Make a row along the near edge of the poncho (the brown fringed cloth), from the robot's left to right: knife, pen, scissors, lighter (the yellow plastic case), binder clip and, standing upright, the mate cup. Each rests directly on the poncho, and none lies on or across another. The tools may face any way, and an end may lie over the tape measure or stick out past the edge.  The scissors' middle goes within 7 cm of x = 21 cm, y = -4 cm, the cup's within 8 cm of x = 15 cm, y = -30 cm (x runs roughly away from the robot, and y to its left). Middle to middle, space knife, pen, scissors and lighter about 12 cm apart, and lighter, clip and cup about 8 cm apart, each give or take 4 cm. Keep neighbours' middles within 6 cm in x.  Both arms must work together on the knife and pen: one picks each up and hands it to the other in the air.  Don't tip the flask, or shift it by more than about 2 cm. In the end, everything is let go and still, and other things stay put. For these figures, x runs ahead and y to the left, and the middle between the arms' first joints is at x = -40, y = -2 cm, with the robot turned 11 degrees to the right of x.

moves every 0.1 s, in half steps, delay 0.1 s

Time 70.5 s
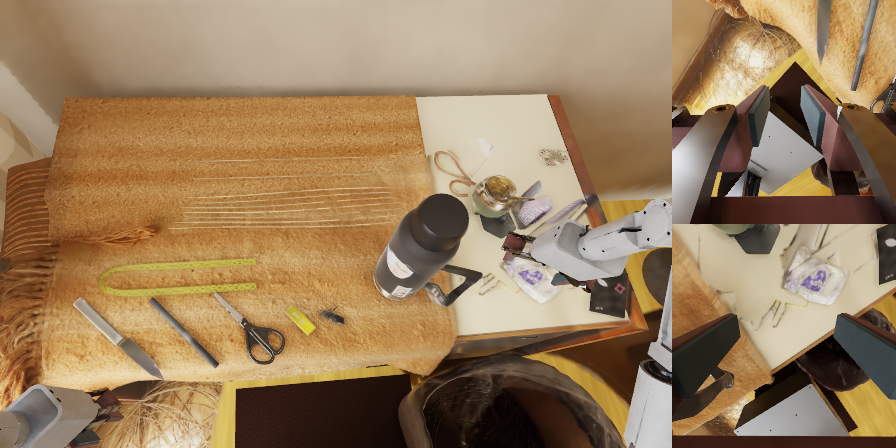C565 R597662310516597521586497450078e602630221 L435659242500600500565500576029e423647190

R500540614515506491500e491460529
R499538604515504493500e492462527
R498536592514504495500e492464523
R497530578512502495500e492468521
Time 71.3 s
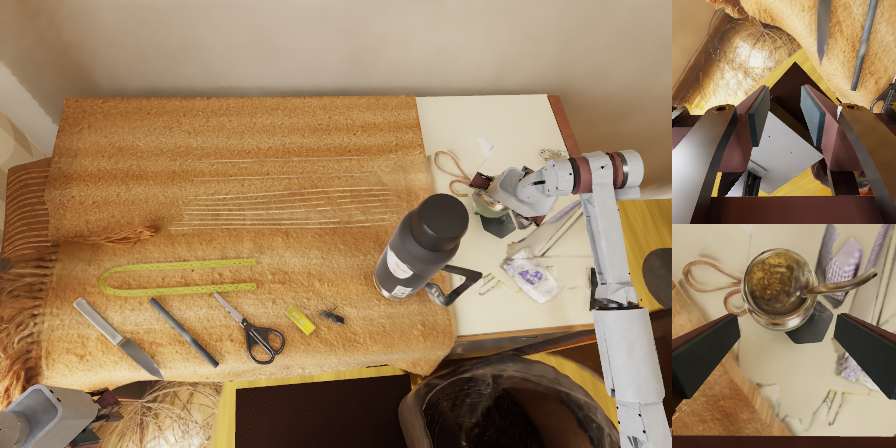C565 R596675342524590536583500445078e599618229 L435659242500600500565500576029e423647190

hold
hold
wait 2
R498510504
R495522506502498500500
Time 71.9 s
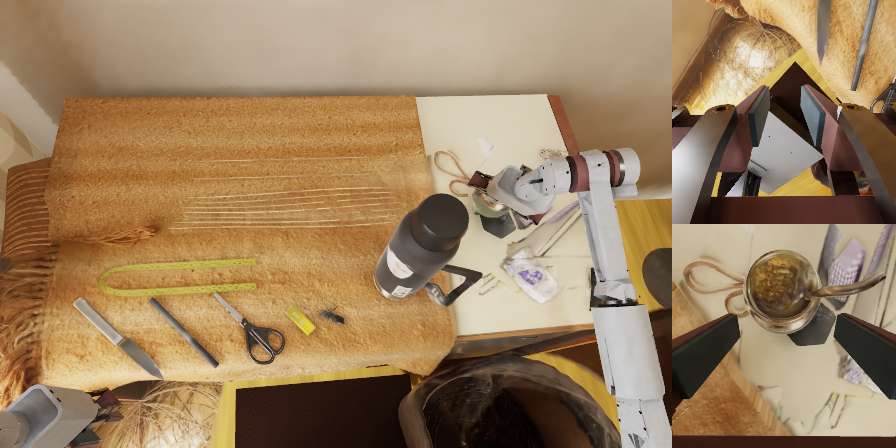C565 R596676343524590536583500445078e599618230 L435659242500600500565500576029e423647190

R496518504
R500518502
R502524502
R502528500
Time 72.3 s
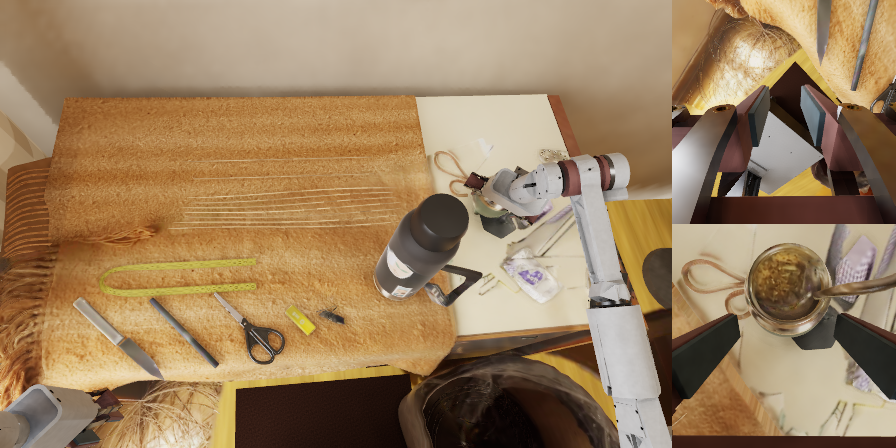C565 R596679344524589538584501445078e599618230 L435659242500600500565500576029e423647190

R502530500
R500518500
R507510509
R512508519
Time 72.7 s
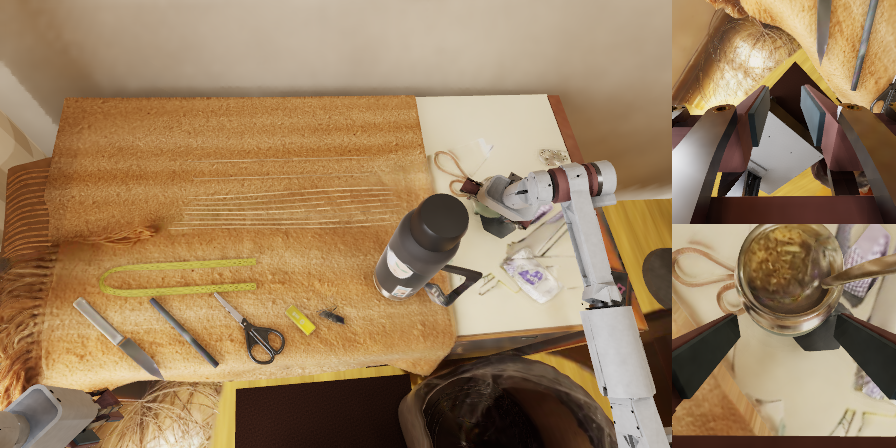C565 R596685345524590537584500446078e599618230 L435659242500600500565500576029e423647190

R511504513
R504500504
R502500502
R502500502500500500460
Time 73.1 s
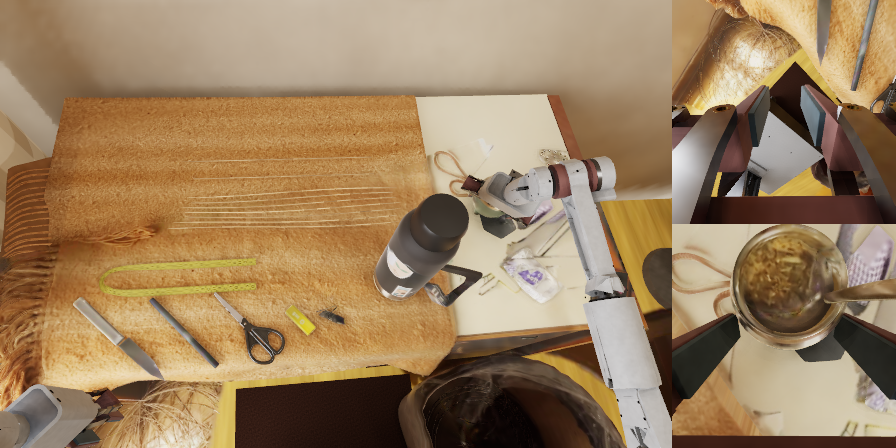C565 R597685347524590537584500446078e600615231 L435659242500600500565500576029e423647190

R500500500500500500460e492496499
R500500500500500500460e490496499
R498500500500500502460
R500500500500500500460
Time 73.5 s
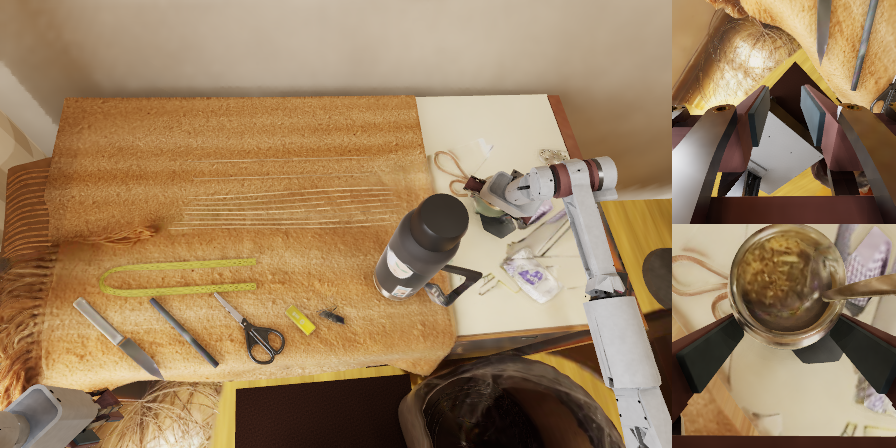C565 R598685347524590537584501445073e599615231 L435659242500600500565500576029e423647190

R500478500
R500456500
R511444463500504500490
R521440426500508500490
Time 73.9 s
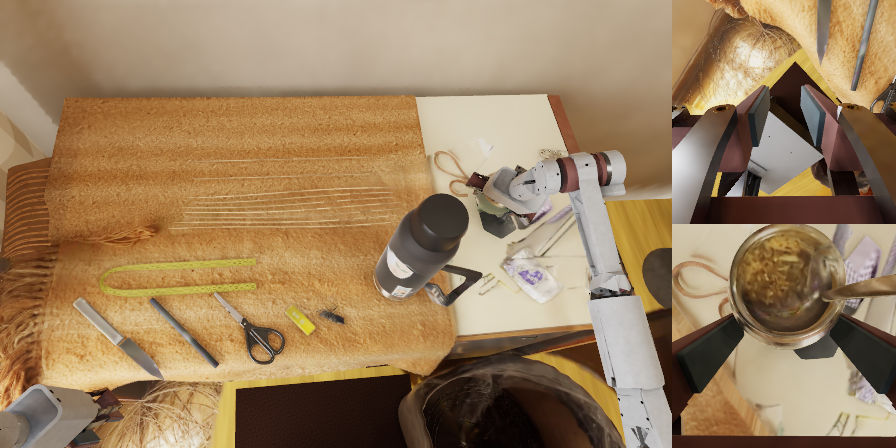C565 R599676344525589537583500444073e599618229 L435659242500600500565500576029e423647190

R524446412500510500490
R526444414502510500490
R528442414502510500490
R530442412500512500490
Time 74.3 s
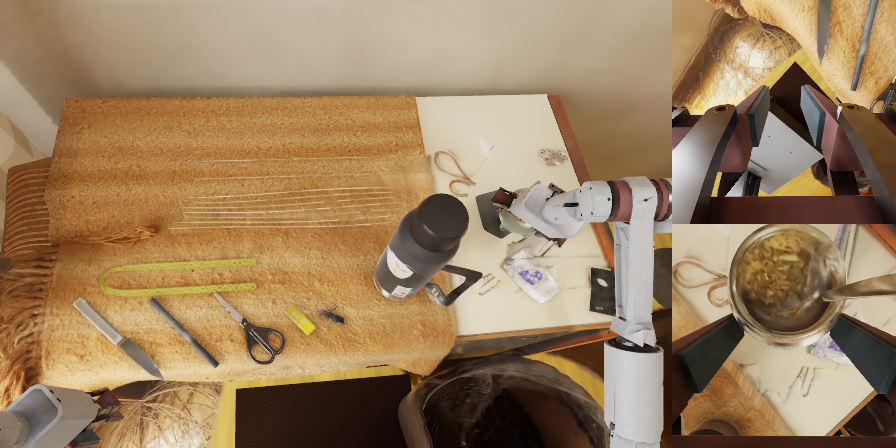C565 R602664325526590535579501439073e599630221 L435659242500600500565500576029e423647190

R530442412500512500490
R530440414502510500490
R532440414502512500490
R532440414502512500490e497516484
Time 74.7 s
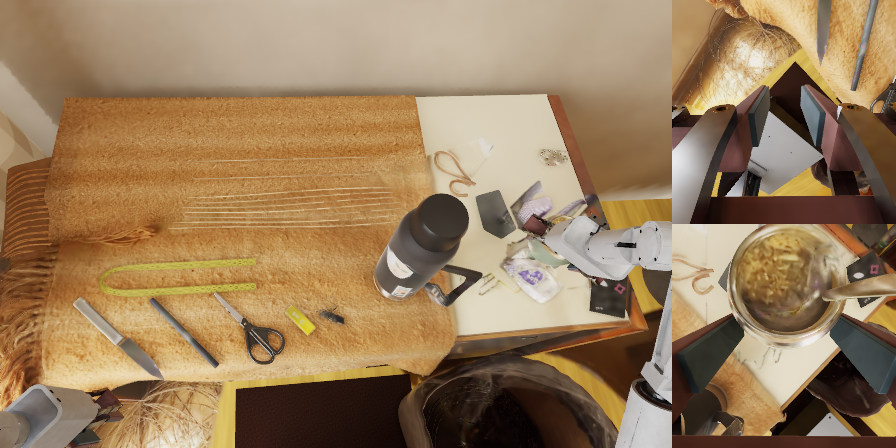C565 R607653305529590532575500434073e600636216 L435659242500600500565500576029e423647190

R522466452502508500490
R511492489
R510500499
R510500499
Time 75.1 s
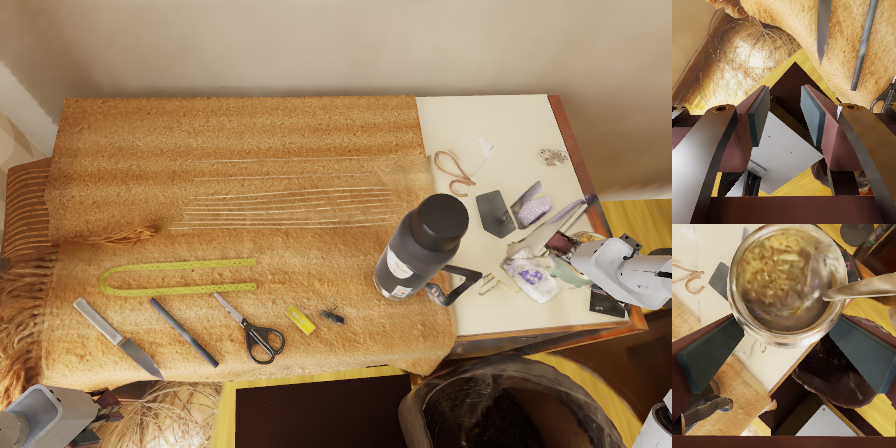C565 R609648299530590533574500432073e600638214 L435659242500600500565500576029e423647190

R508500499
R508500499
R506500499
R504500498
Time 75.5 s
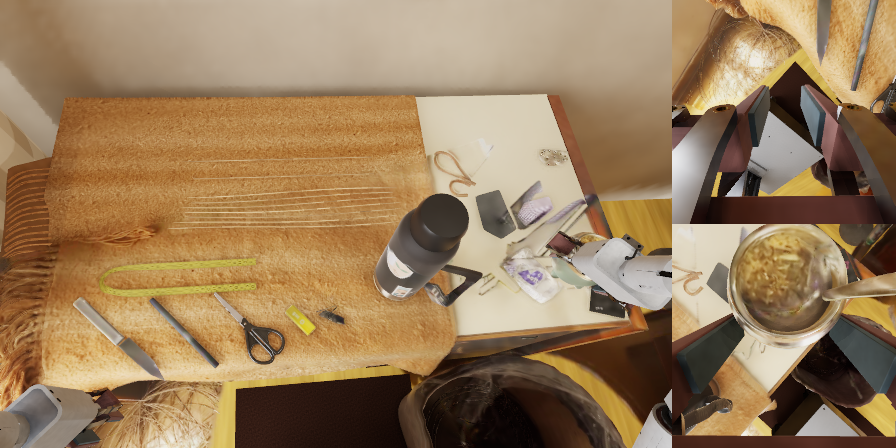C565 R610648299530590532573500431073e600638214 L435659242500600500565500576029e423647190

hold
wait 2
R485508487500498500490e501510490
R440524453502490498490e501534464
R388548404504480496490e504562430
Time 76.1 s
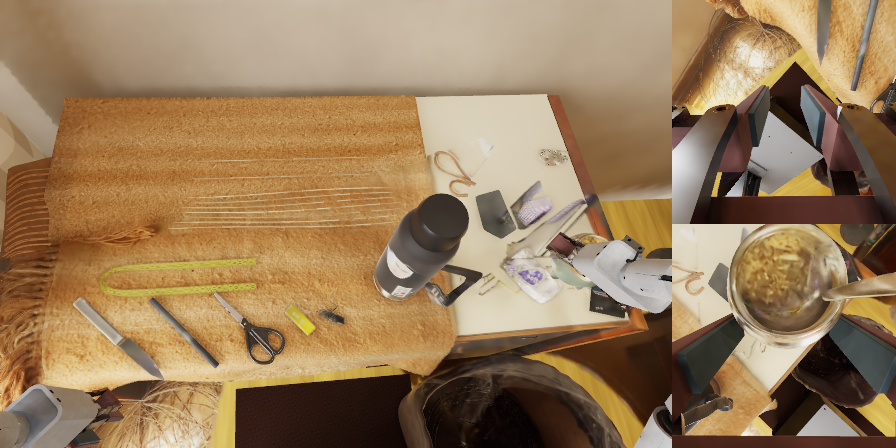C565 R607649297530589534574501432073e600640212 L435659242500600500565500576029e423647190

R354568359502472496490e506576406
R348578330498466500490e507572398
R370568332494466501490e508558408
R420544382496478502490e505536438
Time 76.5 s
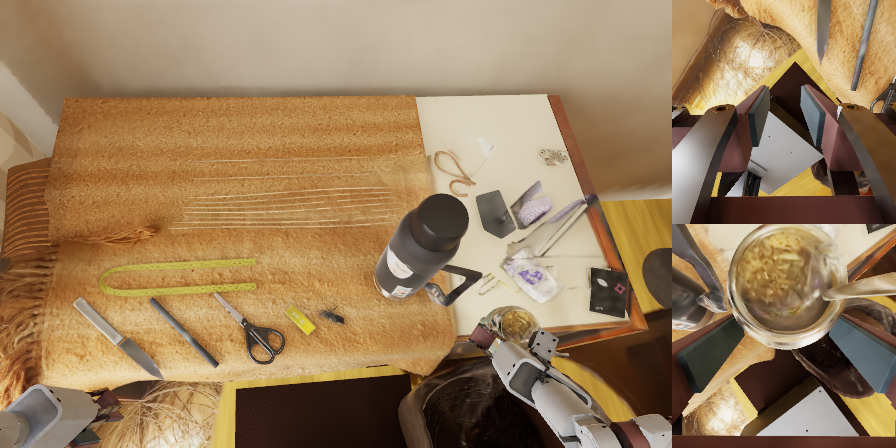C565 R575664262521590539588500452073e601654194 L435659242500600500565500576029e423647190

R470518453498492500490e502514474
R495504490
R500500500
hold
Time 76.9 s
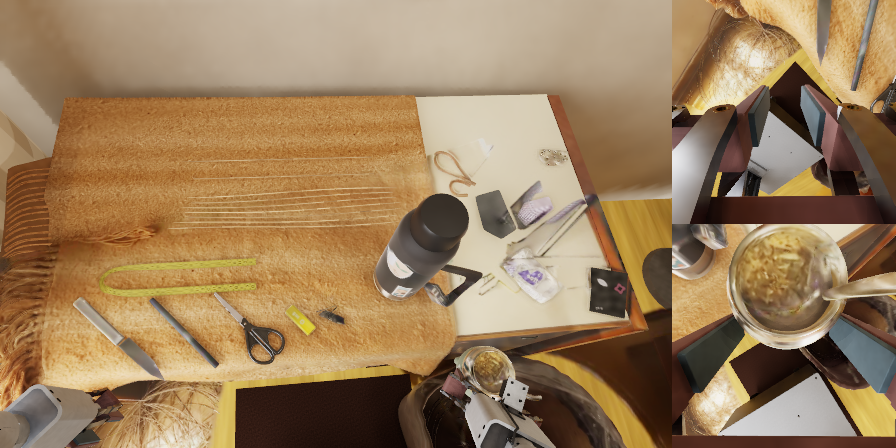C565 R571666256520590539589499455073e601657189 L435659242500600500565500576029e423647190

hold
R487506513500492500490e498500502
R448518544500476498490e489494509
R403534574500458498490e478486520
R372546587498448500490e471482528
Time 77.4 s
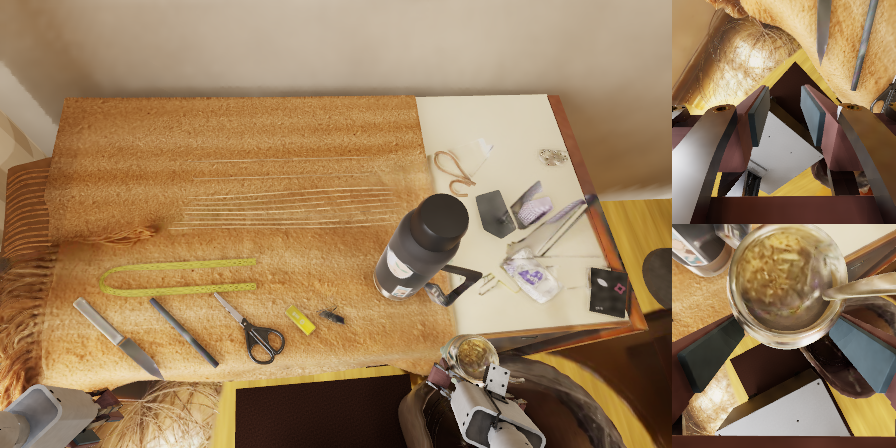C565 R560670266513590542596499471072e599655191 L435659242500600500565500576029e423647190

R369550579498448500490e471480530
R386546560500458502490e476482524
R429530536500474502490e485488515
R473512514500490500490e493496505
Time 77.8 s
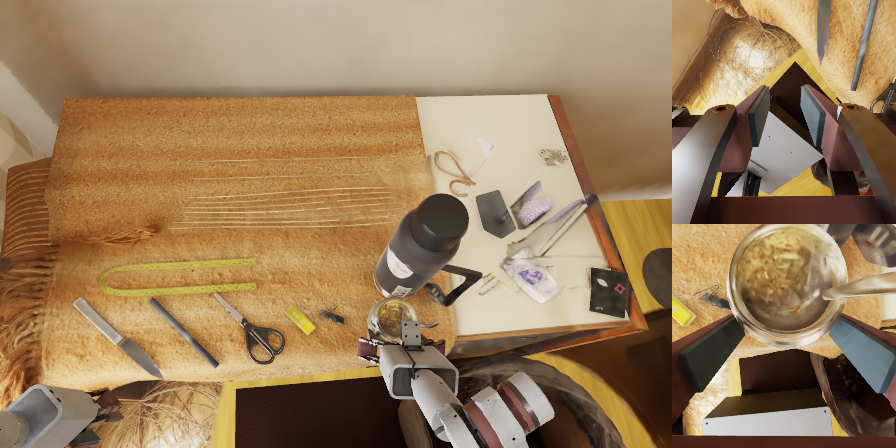C565 R538679278500590544600500500072e595652195 L435659242500600500565500576029e423647190

R496502502
hold
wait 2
R500510502
R500520502
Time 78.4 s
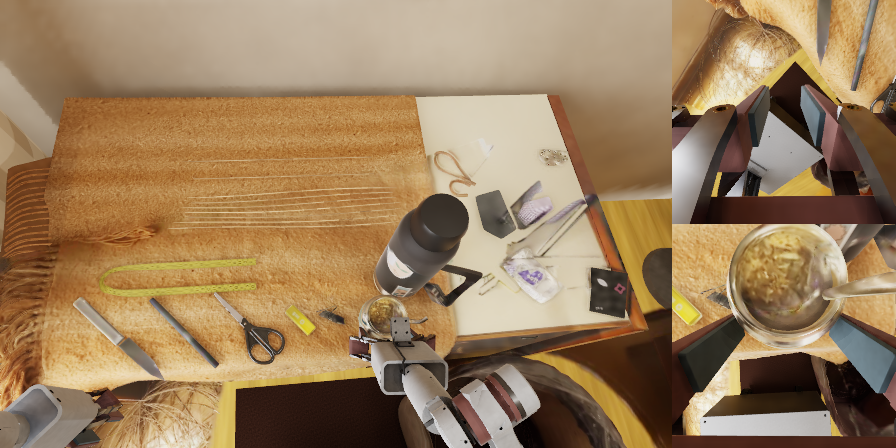C565 R536680279499590544600500503072e594652195 L435659242500600500565500576029e423647190

R502520500
R502514498
R500506500500500500514
R500502500500500500507
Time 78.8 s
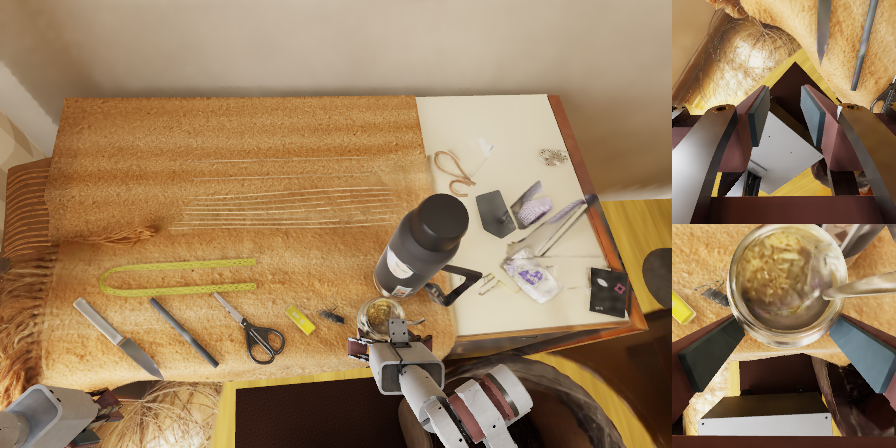C565 R536683279499590544600500503072e595653194 L435659242500600500565500576029e423647190

R500502500500500500506
hold
hold
hold
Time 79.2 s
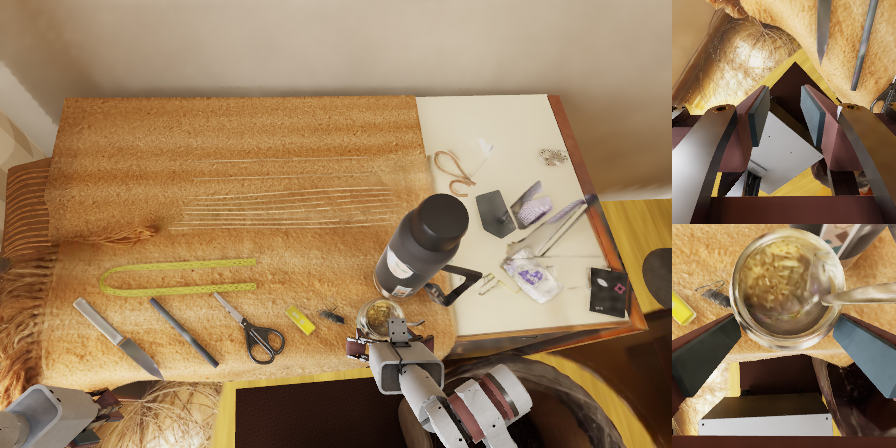C565 R536683279498590544600500503077e595653194 L435659242500600500565500576029e423647190

hold
R501478484
R501456468
R515442445
R532438429e520506496
R537436425e522506498
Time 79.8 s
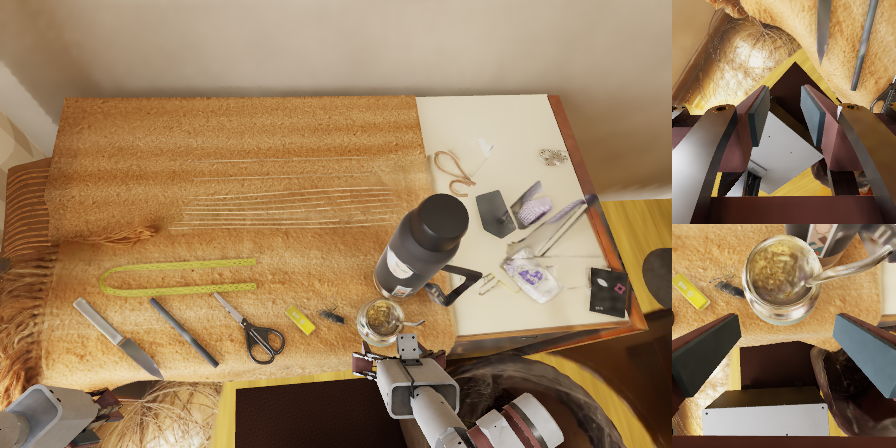C565 R538673270499590544600500503077e595653194 L435659242500600500565500576029e423647190

R539438425
R539438425
R539436425
R520462460
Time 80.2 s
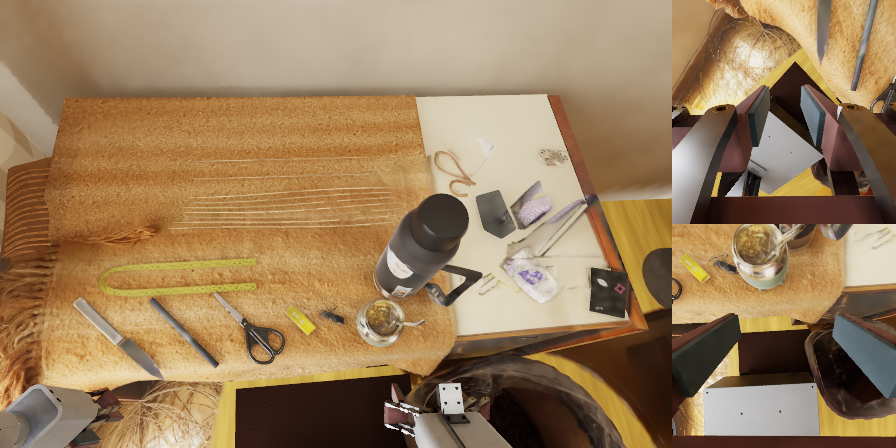C565 R548659251499590544600500503077e598654193 L435659242500600500565500576029e423647190

R503490492
hold
hold
hold
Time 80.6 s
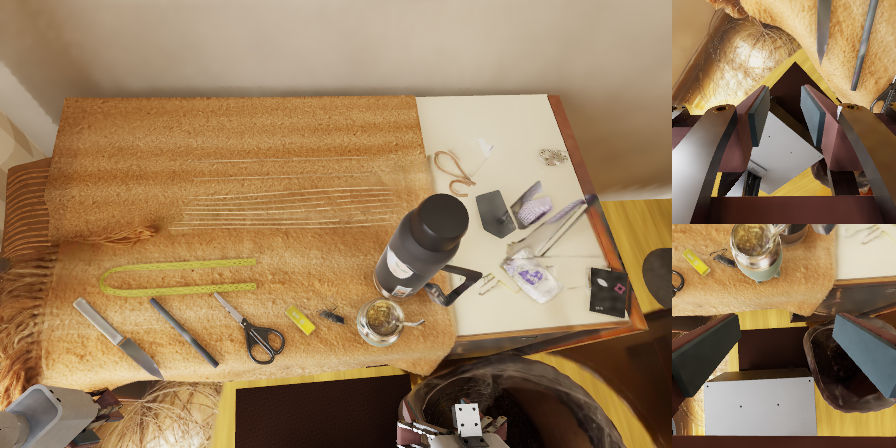C565 R549658250499590544600500503077e598654193 L435659242500600500565500576029e423647190

hold
hold
hold
hold
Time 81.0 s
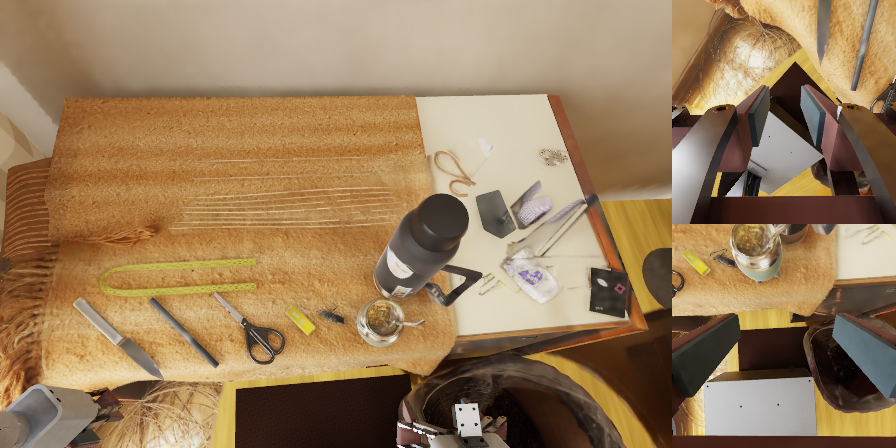C565 R549658250499590544600500503077e598654193 L435659242500600500565500576029e423647190

hold
hold
hold
hold
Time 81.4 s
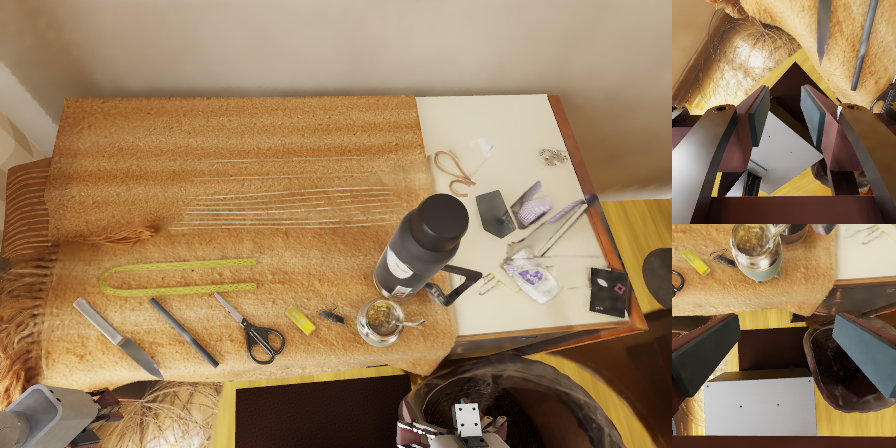C565 R549658250499590544600500503077e598654193 L435659242500600500565500576029e423647190

hold
hold
hold
hold
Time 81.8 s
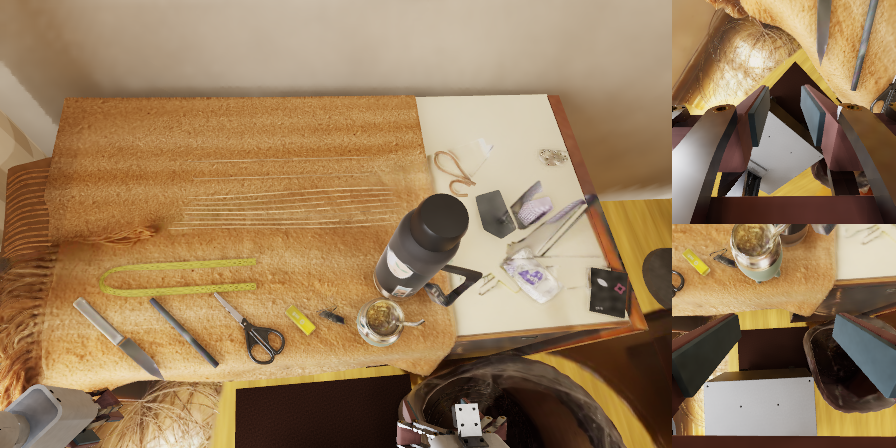C565 R549658250499590544600500503077e598654193 L435659242500600500565500576029e423647190

done
